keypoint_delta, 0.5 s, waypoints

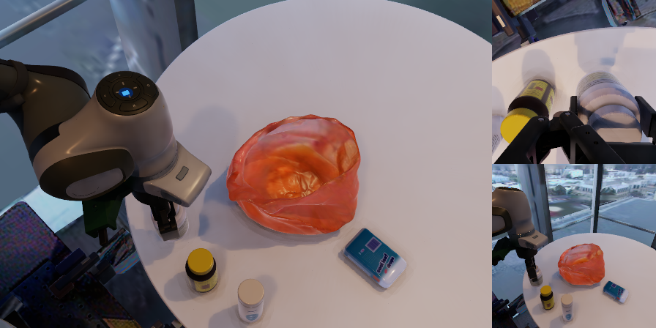R -134 883 392, 2 100 0, -29 1 96, 59. Camera 995, 0 87 49, 100 0 0

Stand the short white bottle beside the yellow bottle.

R494543507483500541509498465
